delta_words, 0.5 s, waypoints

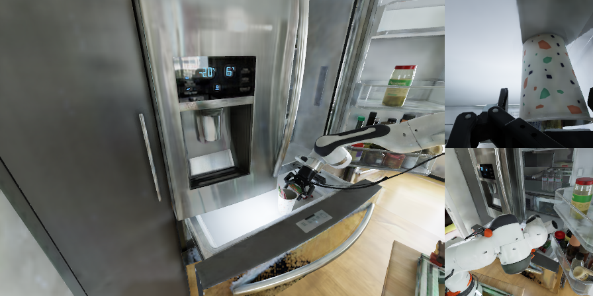R 327 609 716, -63 70 -34, 47 0 -88, 88. Camera 499, -1 43 90, 100 2 0

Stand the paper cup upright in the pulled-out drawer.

R right 4 up 5 away 2 tipright 1 open 1
